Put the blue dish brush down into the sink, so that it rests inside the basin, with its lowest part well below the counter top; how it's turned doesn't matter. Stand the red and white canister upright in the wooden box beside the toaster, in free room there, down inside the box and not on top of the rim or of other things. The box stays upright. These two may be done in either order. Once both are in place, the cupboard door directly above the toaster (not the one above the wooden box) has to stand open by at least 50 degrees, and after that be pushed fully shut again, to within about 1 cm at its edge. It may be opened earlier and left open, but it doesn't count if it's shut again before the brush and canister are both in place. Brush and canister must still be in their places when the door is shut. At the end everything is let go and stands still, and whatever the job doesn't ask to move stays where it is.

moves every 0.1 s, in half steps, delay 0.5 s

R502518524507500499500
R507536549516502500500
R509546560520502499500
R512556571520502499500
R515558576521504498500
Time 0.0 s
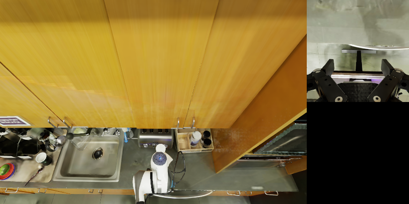C555 R501781302498600498600502503088e504696185

R518554574521504498500
R519556575521504498500
R520556580523504496500
R519552573521504498500
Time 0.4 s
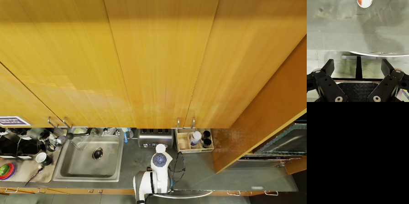C555 R501786309498600507600502502088e504695187

R521556574521504498500
R521554574521504498500
R519552573520504496500
R517540554513502497500
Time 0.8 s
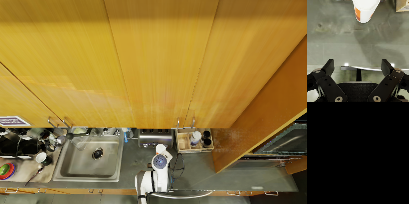C555 R502794320498598519600502501088e504693194

R516534547512502495500
R513526544512502498500
R515522542512502498500
R512522537510502497500
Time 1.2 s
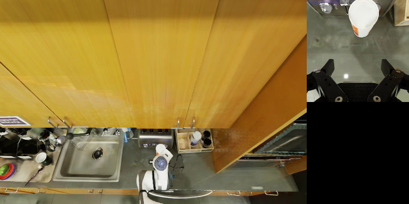C555 R503801330499595530600501500088e504691203

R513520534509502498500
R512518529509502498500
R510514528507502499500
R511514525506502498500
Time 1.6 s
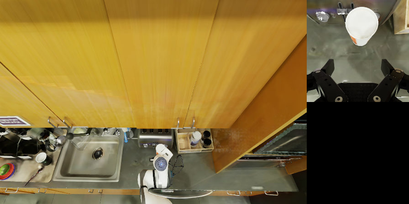C555 R504806336500593535600501499088e504691210

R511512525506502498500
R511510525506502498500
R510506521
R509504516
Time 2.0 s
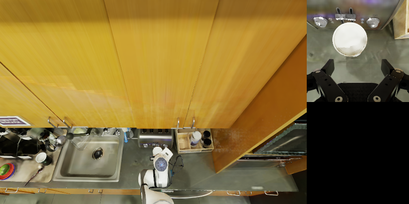C555 R504808339500592539600500499088e504691215

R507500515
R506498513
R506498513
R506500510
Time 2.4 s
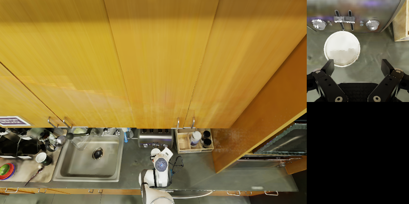C555 R505810341500591541600500499088e504691217

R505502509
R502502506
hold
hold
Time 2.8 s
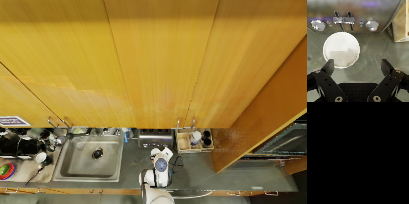C555 R505810342501591541600500498088e504691218

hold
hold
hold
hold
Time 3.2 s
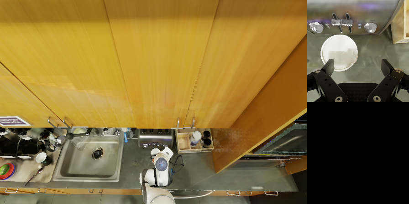C555 R506810343501591542600499498088e504691219

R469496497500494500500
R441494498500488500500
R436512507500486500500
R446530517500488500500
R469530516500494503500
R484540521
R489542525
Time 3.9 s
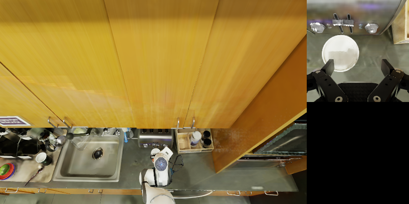C555 R503810343501591542600499500088e504691220

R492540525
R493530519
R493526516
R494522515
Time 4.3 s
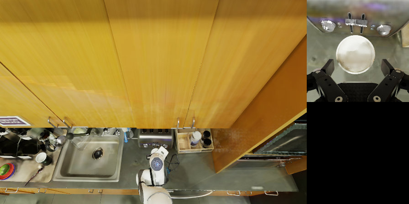C555 R498813344499591542600499505088e503692224

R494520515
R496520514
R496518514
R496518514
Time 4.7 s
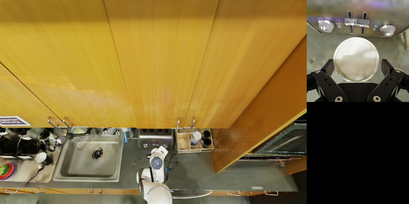C555 R497819347498591542600500505088e503693230

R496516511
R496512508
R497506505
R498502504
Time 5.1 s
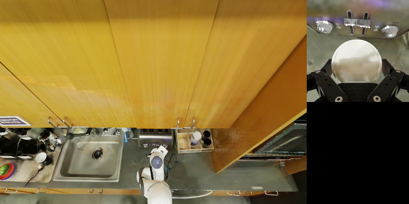C555 R497821349498591542600500505088e503694234

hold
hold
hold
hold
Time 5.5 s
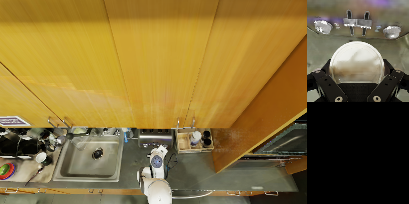C555 R497823350498591542600500505088e503694236

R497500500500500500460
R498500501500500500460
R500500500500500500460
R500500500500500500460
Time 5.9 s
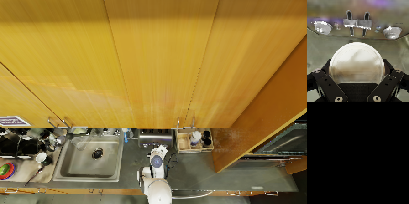C555 R497823350498591542600500505088e503694237

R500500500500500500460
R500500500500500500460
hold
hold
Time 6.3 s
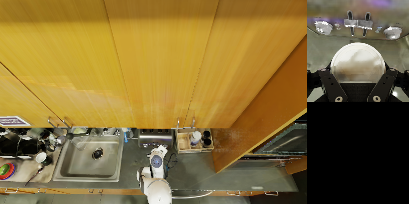C555 R496823350498591542600500505077e503694237

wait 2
R513456500502508499490
R524412501502514499490
R545374501503522497490
R561342498506524498490
R550368492506518498490
R564394486505518496490
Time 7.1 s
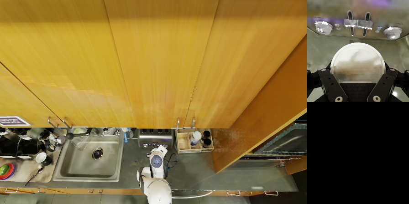C555 R497823350498591542600500504077e503694235

R574422485503518497490
R588434489502518496490
R570448493502514496490
R576456497502514496490
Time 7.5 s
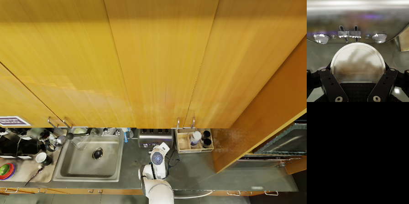C555 R503809353502590543600500494077e504692228

R580464498502514496490
R594468499502516496490
R575470499502512496490
R578472502502512496490
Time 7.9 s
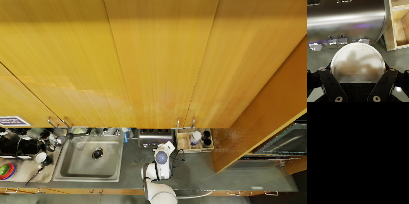C555 R513801352506590544599500486077e505691222

R582476504502510496490
R596478508502512496490
R577480508502508496490
R579480517502508496490
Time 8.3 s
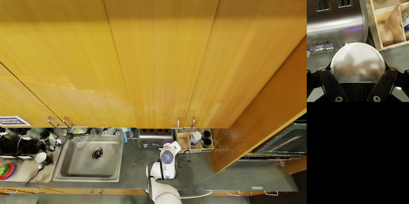C555 R524799352510589544598500478077e506691221

R582480525502510496490
R588480533503512495490
R587482550505514496490
R577484563505514496490
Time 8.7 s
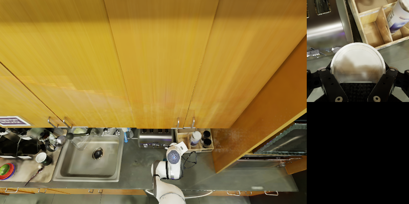C555 R535799352513589544596501471077e507691222

R565486571505514496490
R546486561503512497490
R535486557503510497490
R527484551503508497490
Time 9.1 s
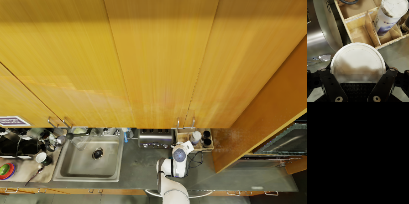C555 R546799355517588544594500465077e509692227

R522484544503508497490
R518486540502508499490
R516490534500506497490
R512490529
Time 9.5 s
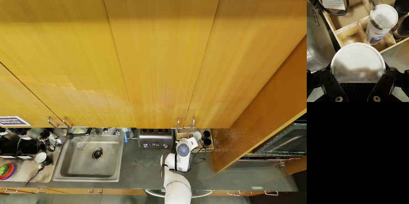C555 R553799363520588544591500459077e511694235

R509492526499504498490
R508494525499506498490
R508494525
R504494520
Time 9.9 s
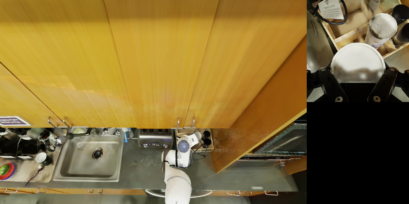C555 R555798369521587544590500456077e511696239

R502494514
R499494508
R497492505
R497490503
